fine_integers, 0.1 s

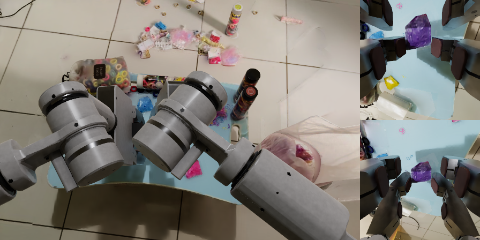R 542 -19 83, 17 17 -97, -99 1 -17, 93. L 540 25 69, 18 -17 -97, -98 1 -19, 50. Base. Camera 276 -34 884, 37 -6 -93, -4 -100 5
54176,-1891,8327,-20576,20443,65,9268,54023,2480,6888,-21668,22235,-3887,5014,0,0,0

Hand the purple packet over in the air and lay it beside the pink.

53775,-1083,7595,-20563,20534,154,8490,53970,2604,6831,-21680,22220,-3841,4934,0,-1,-2
